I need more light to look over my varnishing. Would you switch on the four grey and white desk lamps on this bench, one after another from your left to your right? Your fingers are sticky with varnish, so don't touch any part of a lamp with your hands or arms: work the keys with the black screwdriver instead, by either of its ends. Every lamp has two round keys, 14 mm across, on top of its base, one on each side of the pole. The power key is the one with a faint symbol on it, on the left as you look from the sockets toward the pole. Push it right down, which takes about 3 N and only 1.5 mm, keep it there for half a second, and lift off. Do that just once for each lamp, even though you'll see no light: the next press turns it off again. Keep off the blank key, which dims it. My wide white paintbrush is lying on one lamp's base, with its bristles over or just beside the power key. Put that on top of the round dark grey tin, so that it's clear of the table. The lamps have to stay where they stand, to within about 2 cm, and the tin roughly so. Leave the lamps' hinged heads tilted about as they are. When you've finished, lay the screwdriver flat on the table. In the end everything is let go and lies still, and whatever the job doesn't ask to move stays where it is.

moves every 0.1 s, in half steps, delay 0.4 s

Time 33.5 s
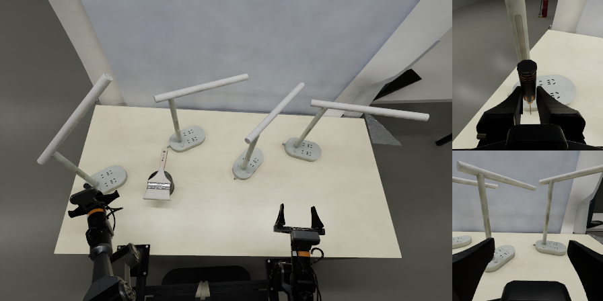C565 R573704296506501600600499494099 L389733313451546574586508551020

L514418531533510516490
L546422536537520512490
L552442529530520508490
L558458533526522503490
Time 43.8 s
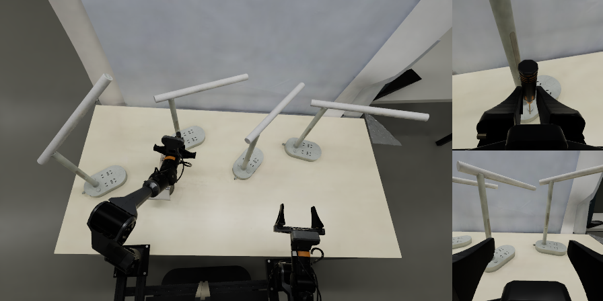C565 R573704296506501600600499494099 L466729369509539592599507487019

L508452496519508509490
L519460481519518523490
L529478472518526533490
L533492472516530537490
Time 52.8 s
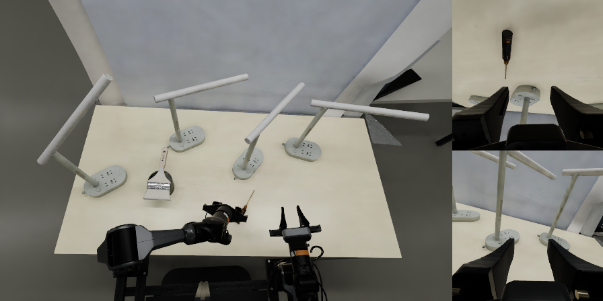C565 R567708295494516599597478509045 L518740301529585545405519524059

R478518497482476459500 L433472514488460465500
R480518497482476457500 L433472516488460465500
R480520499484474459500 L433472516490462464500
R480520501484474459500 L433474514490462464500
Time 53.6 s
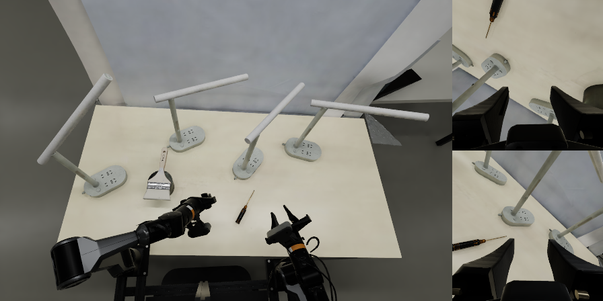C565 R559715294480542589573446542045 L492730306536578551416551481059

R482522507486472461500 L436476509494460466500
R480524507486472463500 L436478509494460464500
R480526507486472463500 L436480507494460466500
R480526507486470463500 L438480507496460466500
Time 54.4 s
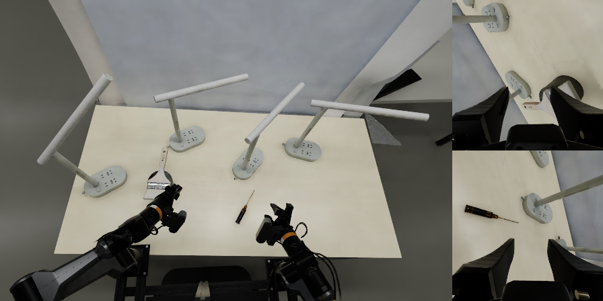C565 R554722295478563574532433567045 L469723309536570562451570448059

R484526509490470460500 L440484497498458468500
R484526509490470460500 L440482495498458468500
R486528509490470460500 L440482493500458468500
R486528509490472460500 L441482491500458468500
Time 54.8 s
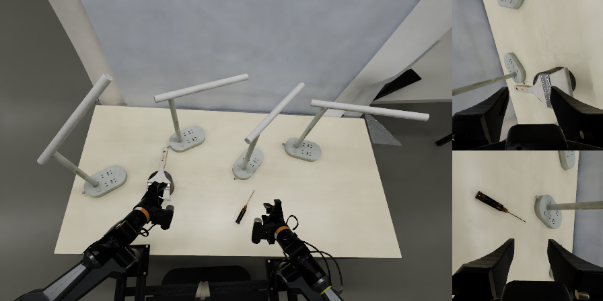C565 R550727296481574565503434575045 L456719310531564570480577439059

R486528509490470458500 L445482489500458466500
R486528509492470458500 L447482487502458466500
R486530509492470458500 L466488492501472476500
R486530509494470458500 L486494497499484486500
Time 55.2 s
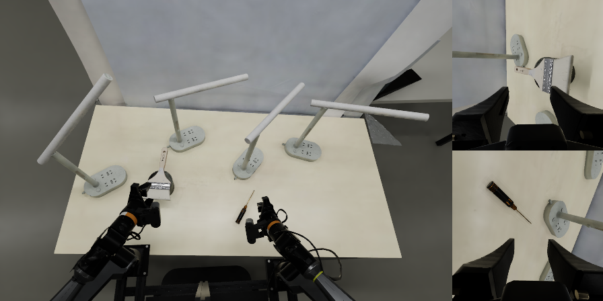C565 R548732297487581557477441578045 L445716308524558578507579439059

R486532509494470458500 L498496502500494494500
R484530509494470460500 L500494504
R484530509496470458500 L500494504
R485532511496470458500 L500494504
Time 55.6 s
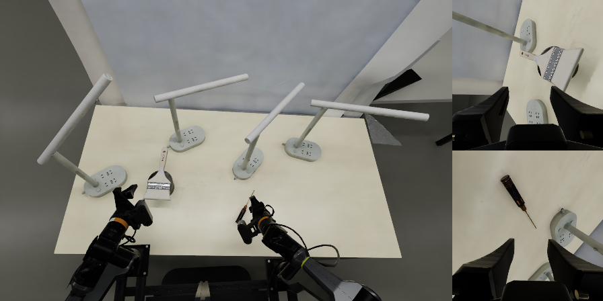C565 R545738298496586550452454575045 L437714306516555582530576443059

R485534511498470458500 L500494504
R485534511498472460500 L500494504
R490522509498480470500 L502496504
R496518508499486478500 L502496504
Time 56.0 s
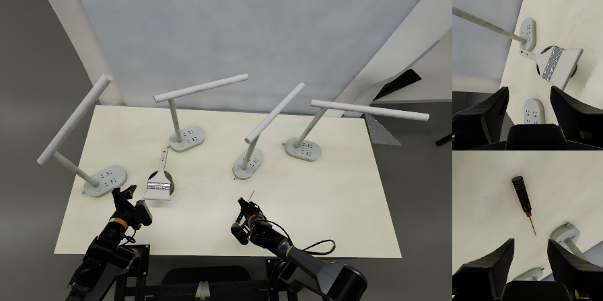C565 R541743299506588547432469566045 L437714306516555582533575443059

R498518506499488482500 L502496502
R498520504499490484500 L502496502
R498518504499490486500 L502496502
R496514506499492488500
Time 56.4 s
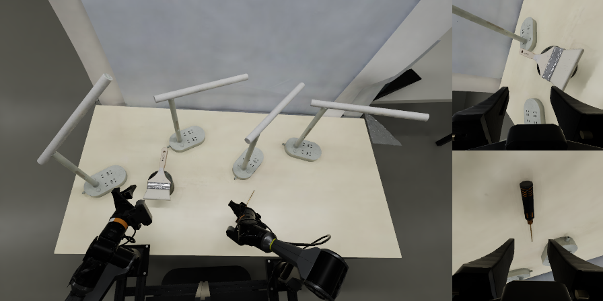C565 R539748300514587547420483557045 L437714306515555582534575443059

R496514506499492490500
R494514506499492490500
R494512504499492490500
R494506504500494494500
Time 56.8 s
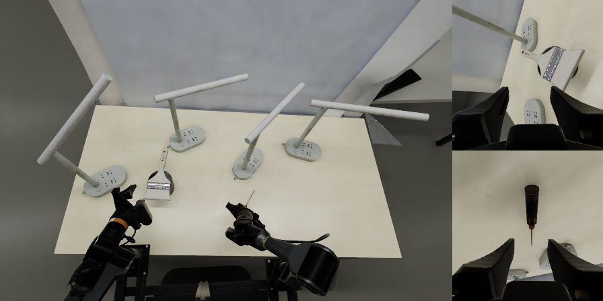C565 R538752300518587546415491552045 L437714306516555582534575444059

R496502504
R498500504
R498500504
R498500504
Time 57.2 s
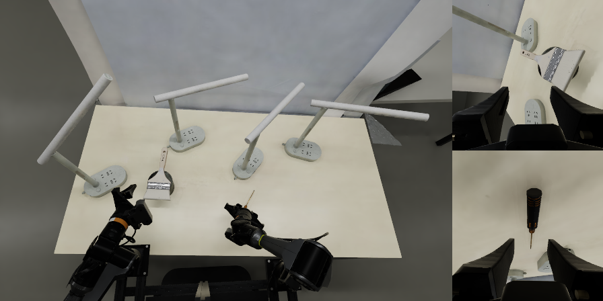C565 R538754301521587545413495549045 L437713306516555582534575444059

hold
hold
hold
hold
hold
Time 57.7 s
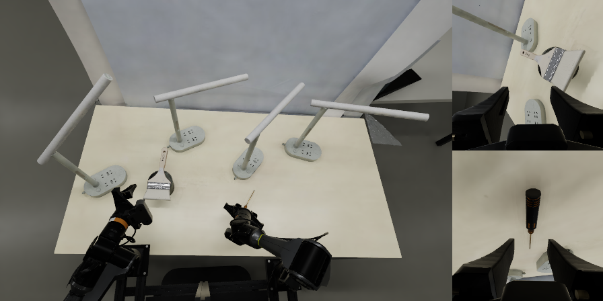C565 R537754301521586546413495549045 L437713306516555582534575444059

R500516500496500498493
R498530502492500498493
R498542502490500499500
R498546502490500501500
R500540504492502500500
R500532504
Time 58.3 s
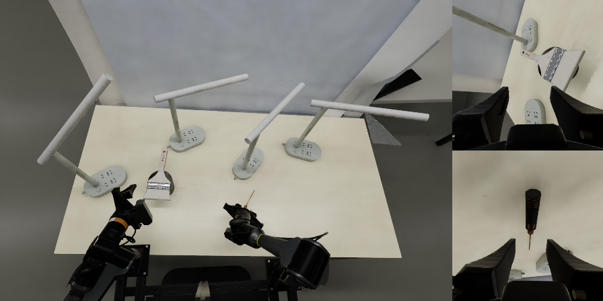C565 R537755301522587545412497548040 L437713306516555582534575444059

R500522504
R500518502
R502514502
R502510502
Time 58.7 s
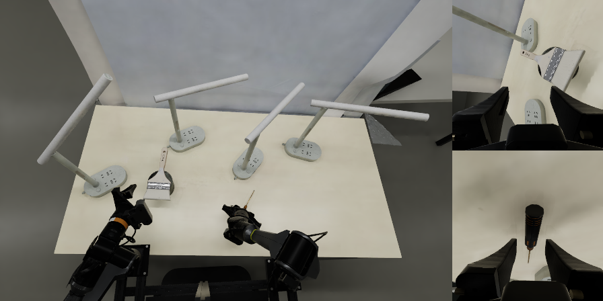C565 R537762301523589540412501547039 L437713306516555582534575444059

R504508500
R506504500
R506504498
R506502498
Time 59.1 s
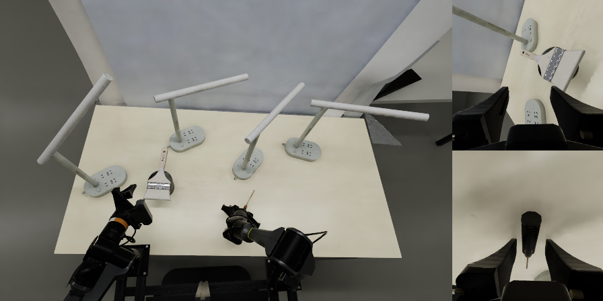C565 R536765301522589540412501547039 L437713306516555582534575444059

R506502498498504502462
R506502498498502502462
R506502498498502500477
R504502496498502500482
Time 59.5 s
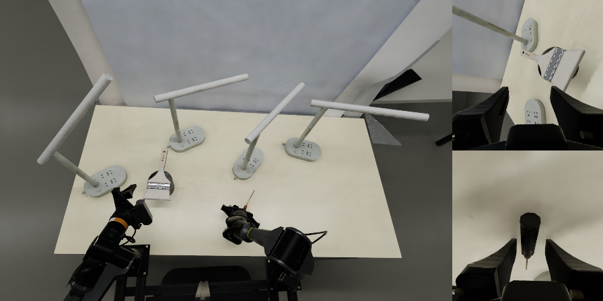C565 R536765301522589541412501547039 L437713306516555582534575444059

R504502496498502500482
R504502496498502500482
R504486498500500500490
R504472498502500500490
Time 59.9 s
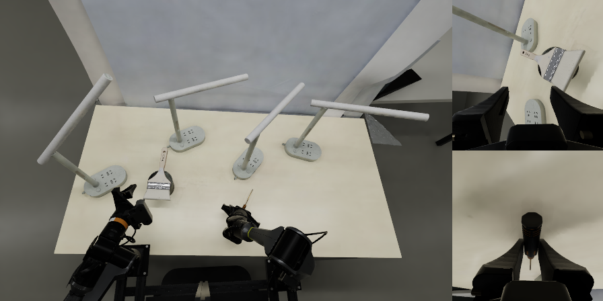C565 R536766302522589540412500548019 L437713306516555582534575444059

R491456482506498500490
R480444469510498499490
R476442455510498499490
R477442447508498500490
R486460465506500500490
R495476482
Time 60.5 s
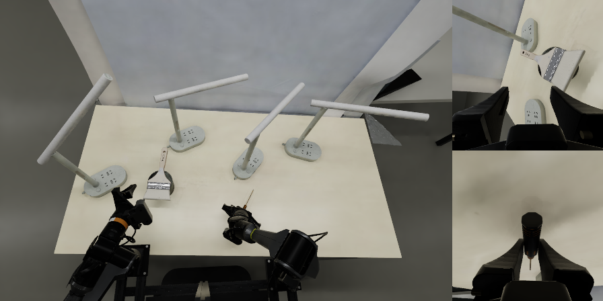C565 R536762300521589541412498548019 L437713306516555582534575444059

R500486496
R500490500
R500490500
R500490500
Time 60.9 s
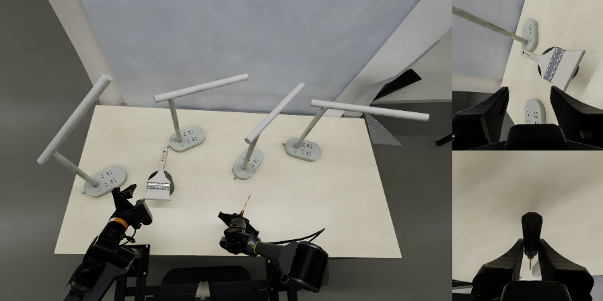C565 R532755293519588544411496546019 L437713306516555582534575444059

R498492500
R496494502
R496496502
R494498502
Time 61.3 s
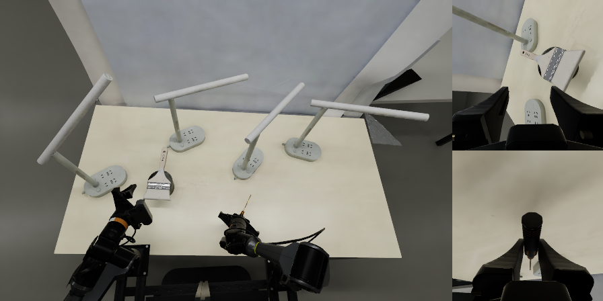C565 R532754293520587544412496546019 L437713306516555582534575444059

R494498502
R496498502
hold
hold
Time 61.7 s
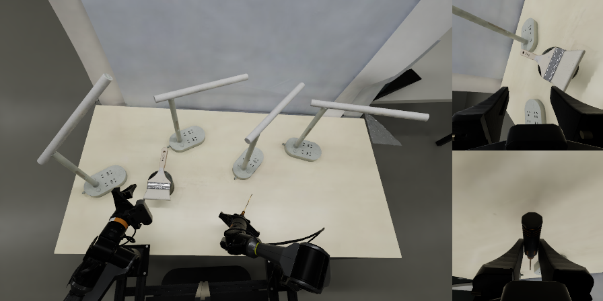C565 R533754293521587545412497547019 L437713306516555582534575444059

hold
R500482506503510510490
R501464512505520522490
R501466516506528532490
R503478520504532536490
R503490522502534538490
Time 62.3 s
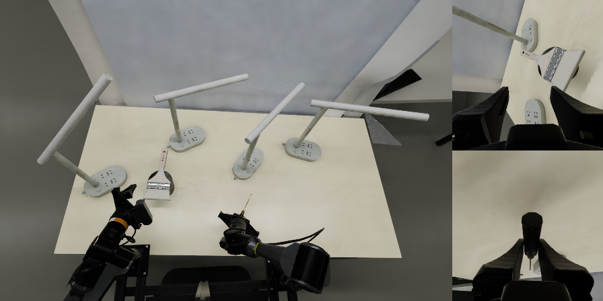C565 R532753293520587545412496547019 L437713306516555582534575444059

R501496520502532538490
R503500518502532538490
R505500516502530540490
R505500516502530540490
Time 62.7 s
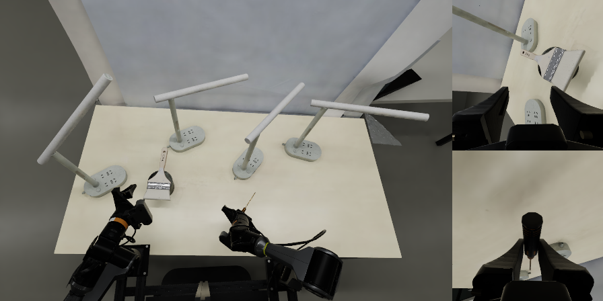C565 R532748296513588546422480559019 L437713306516555582534575444059

R505500516502530540490
R505500516502530542490
R503498516502530542490
R501496516502530542490
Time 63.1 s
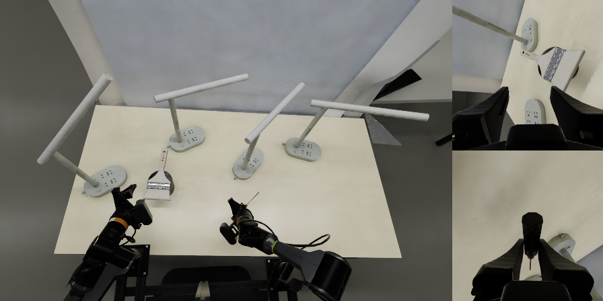C565 R533746299502588547440464571019 L437713306516555582534575444059

R501494518502530542490
R501492518502528542490
R501490520502528542490
R499488520502528542490
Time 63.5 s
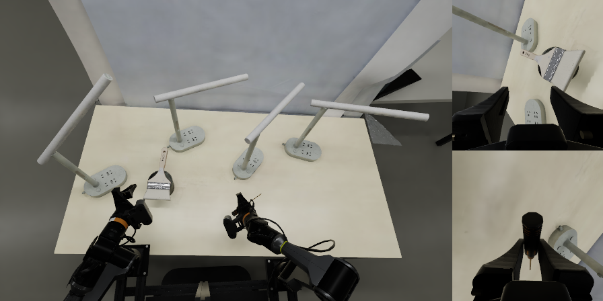C565 R533746302492587549463452579019 L437713306516555582534575444059

R499486520502528544490
R499484522502528544490
R499484524502528544490
R499480526502528546490
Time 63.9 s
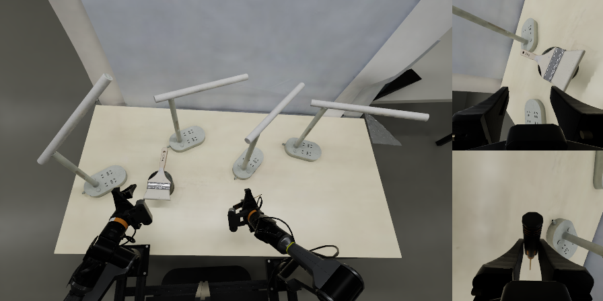C565 R534744306482583553488444582019 L437713306516555582534575444059

R500478528502530546490
R500474530502528546490
R502472532504528546490
R504472534504528546490
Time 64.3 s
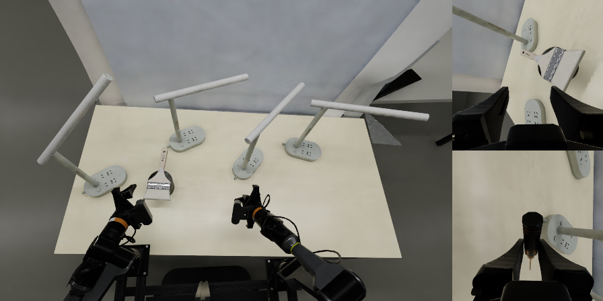C565 R534741310474577558514443581019 L437713306516555582534575444059

R506470534502526546490
R508470536502526546490
R508470536502524546490
R510470536504522544490
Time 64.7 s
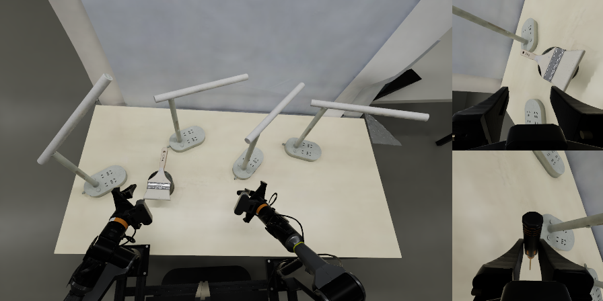C565 R534738315468570564537447576019 L437713306516555582534575444059

R512468537504522546490
R516468539504522546490
R518466541504522546490
R520466543507522548490
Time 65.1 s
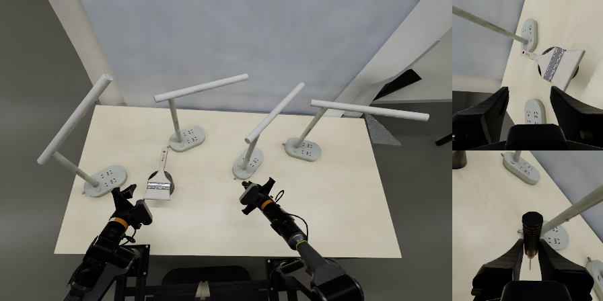C565 R536732322464559572564460565019 L437713306516555582534575444059

R522464545507520548490
R514470533506514534490
R510482534506510534490
R508492536506506532490
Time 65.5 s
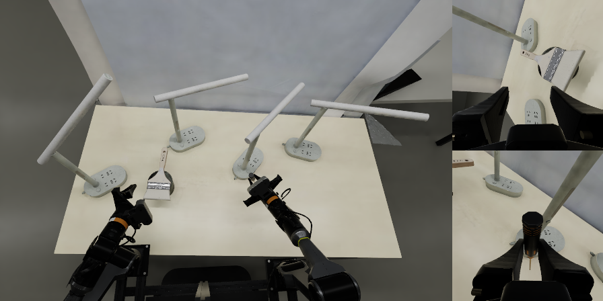C565 R540727328462549578580476555019 L437713306516555582534575444059

R508494534506506532490
R504496528503504522490
R499500524503502512490
R499504522500500506490
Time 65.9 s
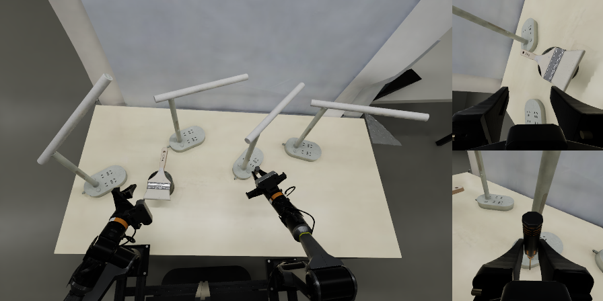C565 R542724332461542582588489547019 L437713306516555582534575444059

R499504520
R499504518
R499506516500500504490
R499502514
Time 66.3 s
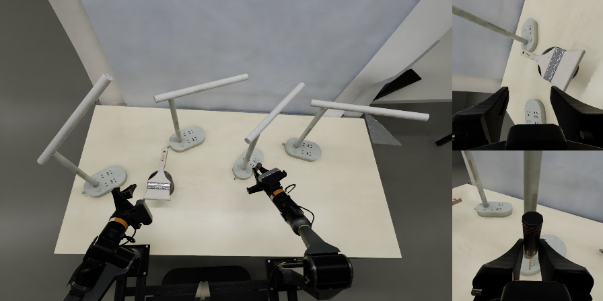C565 R543726337459538583590500544019 L437713306516555582534575444059

R499496512
R498496508
R498496506
R498496506
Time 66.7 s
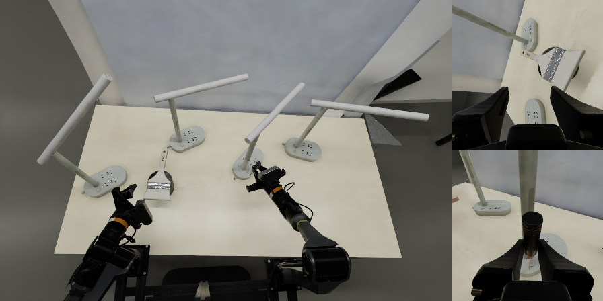C565 R543728339459540582590501544019 L437713306516555582534575444059

R498496506
R498496504
R498494502
R500496502
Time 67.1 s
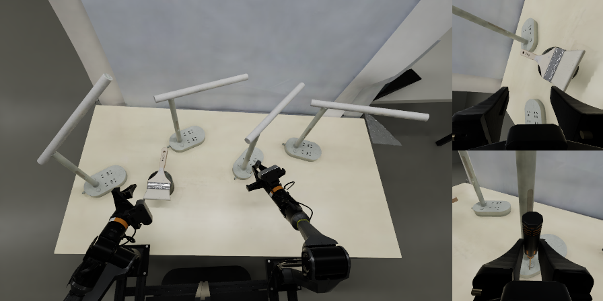C565 R543728340459540582590501544019 L437713306516555582534575444059

hold
hold
hold
R500506508
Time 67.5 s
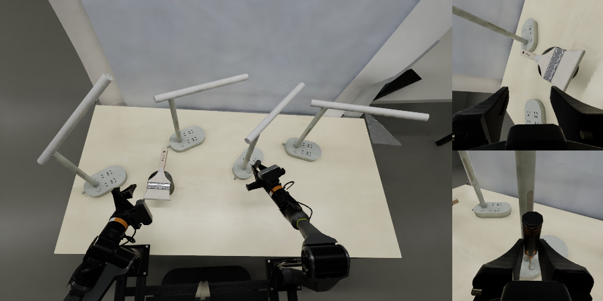C565 R543727340459538583590502544019 L437713306516555582534575444059

R497510514498498500490
R497514520
R495514520498498500490
R495510512
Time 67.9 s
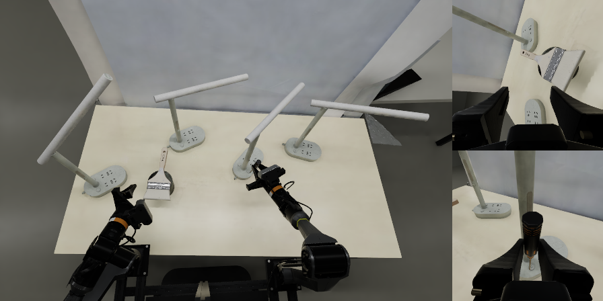C565 R543727340459538583590502544019 L437713306516555582534575444059

R496504504
hold
hold
hold
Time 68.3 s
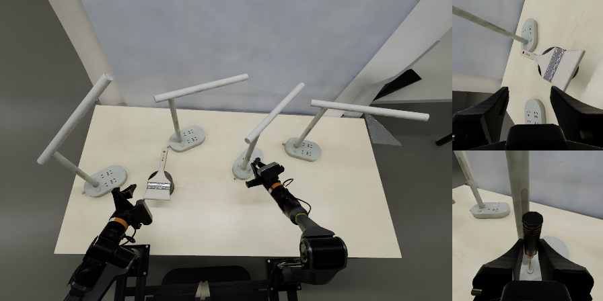C565 R543729344458539582590503544019 L437713306516555582534575444059

R496506500498498498490
R496512502
R496514502496498498490
R496512500
R498512500496498498490
R500516498
R500518498494500498490
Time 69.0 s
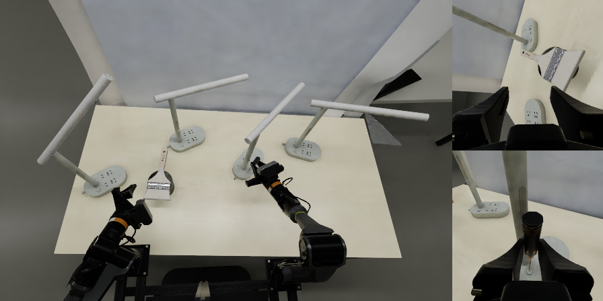C565 R543731344458540582590504544019 L437713306516555582534575444059

R500516496
R500516496
R500516494494500496490
R500516494494500496490
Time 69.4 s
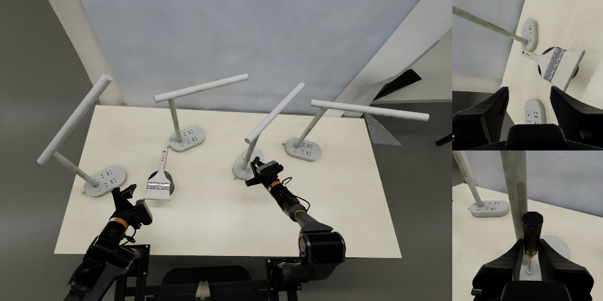C565 R542731345458540582590504544019 L437713306516555582534575444059

R500516494494500496490
R500516494494500496490
R502516496
R504516496
R504514496
R502514494
R502512494
R502512496
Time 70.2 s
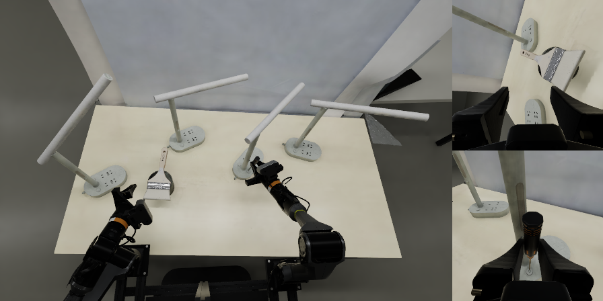C565 R543731345458540582590505544019 L437713306516555582534575444059

R502510496
R502508496
R502508496
R502506496
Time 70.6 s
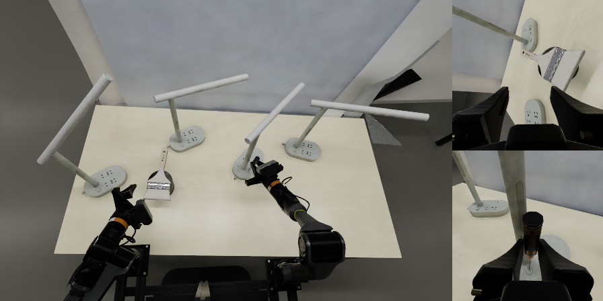C565 R543732345459541581590504544019 L437713306516555582534575444059

R500506498
R500506498
R500506498
R502506498
R502506498
R500504498
R500504498
R500504498
R500504498
R500504498
R502504498
R502504498
R500504498
R500504498
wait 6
R501454484512500501490
R504408470524500503490
R503412478524500503490
R500420498524500505490
R495424514524500507490
R495428518522498507490
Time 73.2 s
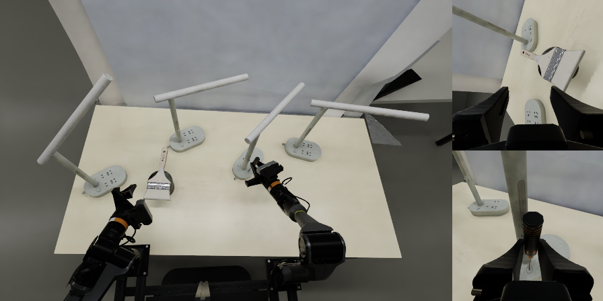C565 R543732343459542581590503544019 L437713306516555582534575444059

R495428520523498509490
R493428520523498509490
R521432525520508507490
R552446529516518503490
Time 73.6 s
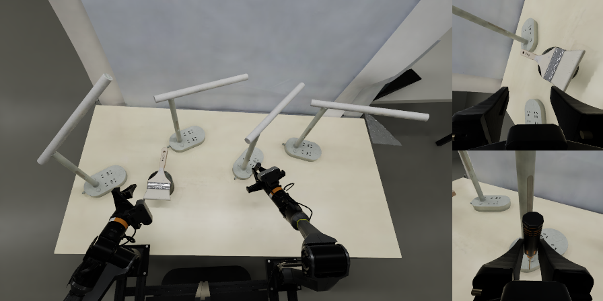C565 R544731338460543581590501544019 L437713306516555582534575444059

R563466525510520501490
R570484534504524500490
R572494544502524500490
R573502550500526498490
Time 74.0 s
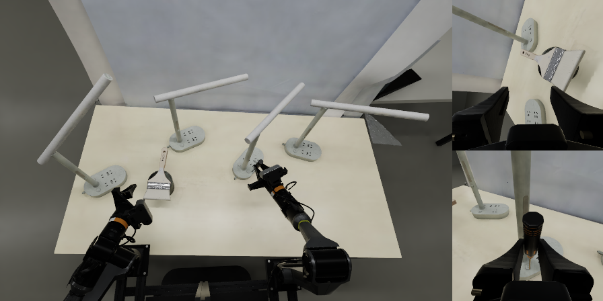C565 R546725340461537585591500542019 L437713306516555582534575444059

R577508550496526498490
R581506550496528498490
R579504546498526498490
R580498544498526498490
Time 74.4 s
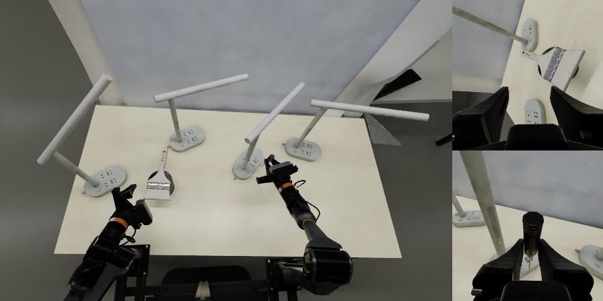C565 R557722346472534590595499530019 L437713306516555582534575444059

R582494544498526498490
R580490542498526500490
R580492542498526500490
R580496540498524502490
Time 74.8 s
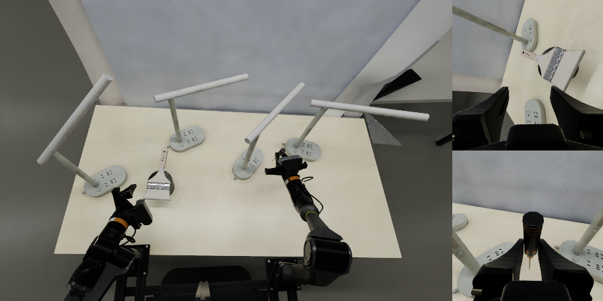C565 R569723353486536592599498516019 L437713306516555582534575444059

R574498536498522502490
R556500527500516502490
R541508526500512502490
R533516524500508500490
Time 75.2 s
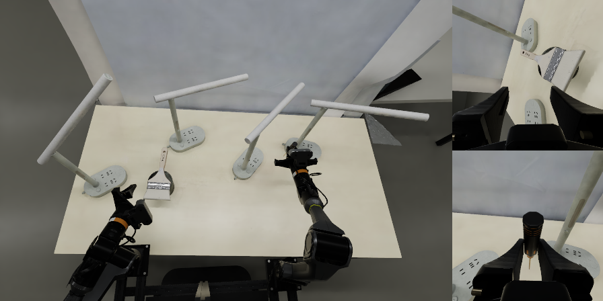C565 R581722360499537593600498502019 L437713306516555582534575444059

R529516522498508500490
R527512521500506502490
R523508519
R521508517502504502490
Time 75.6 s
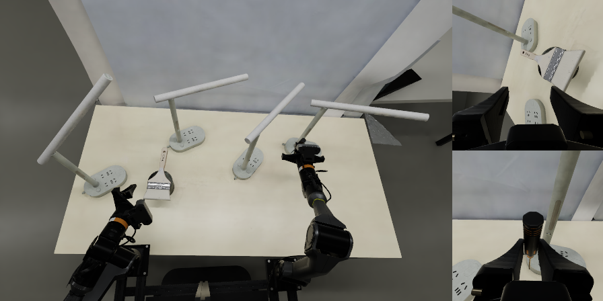C565 R590723364506538592600499494019 L437713306516555582534575444059

R517506515
R515502517502504500490
R515500517
R511498513
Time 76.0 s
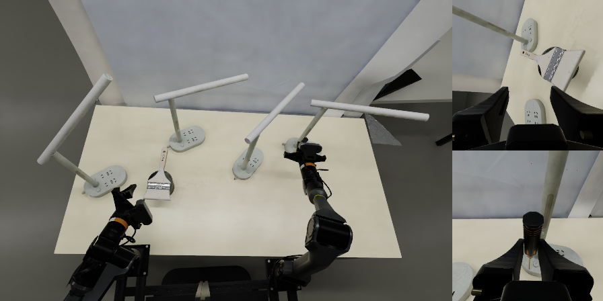C565 R594726367509539591600499491019 L437713306516555582534575444059

R509496510
R506496508
R506494508
R506494508
